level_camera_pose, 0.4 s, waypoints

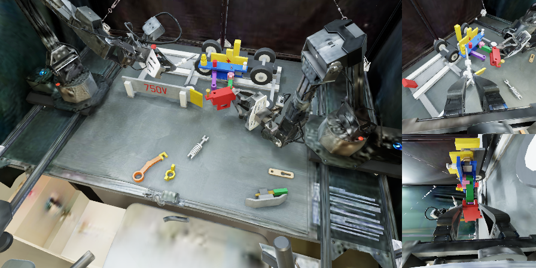R 108 608 606, -57 -3 82, 0 100 3, 38. L -96 526 658, 71 57 42, 51 0 -86, 10. Camera 708, -1 81 59, 100 1 0
R527652401443497582500600503038 L476632414571557542551500414010

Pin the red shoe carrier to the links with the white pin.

R528652404445498583499600502025 L476631414571557541551500414000
